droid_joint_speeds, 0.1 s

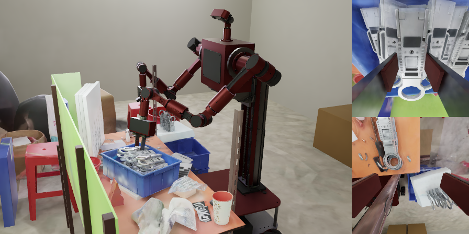R joints 127 -73 -84 -99 13 138 -6, 394 -433 166, 0 -2 -100, 0 -100 2, 92. L joints -125 -109 137 -72 3 109 106, 570 147 157, 21 19 -96, -46 88 7, 38. Camera 940 1741 917, -32 -88 -34, -94 34 0

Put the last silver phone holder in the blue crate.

[0.00, 0.00, 0.00, 0.00, 0.00, 0.00, 0.00, 0.00, -0.03, -0.02, -0.02, -0.09, -0.03, 0.11, 0.01, 0.42]
